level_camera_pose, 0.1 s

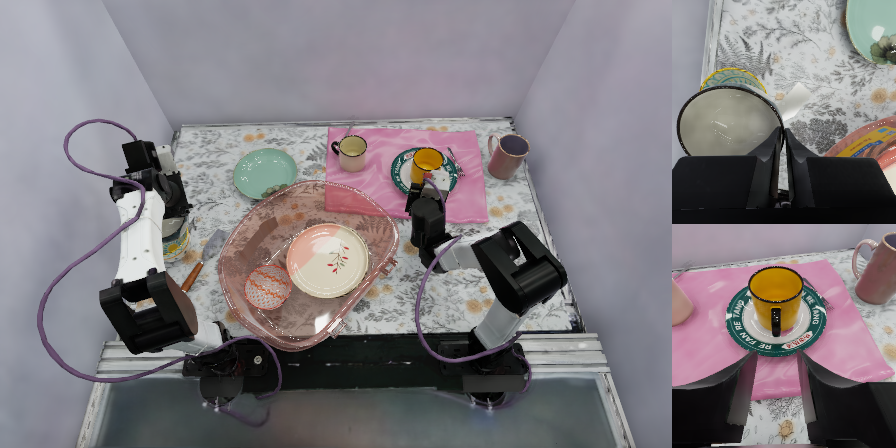R 220 849 594, 21 15 97, 98 -1 -21, 42. L -392 773 500, -14 84 52, 95 -2 30, 4. Camera 952, -2 86 51, 100 3 0
R555712398521515597598499479042 L402693375486584552595498530004

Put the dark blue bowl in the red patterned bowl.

L411688371487585551595496531000
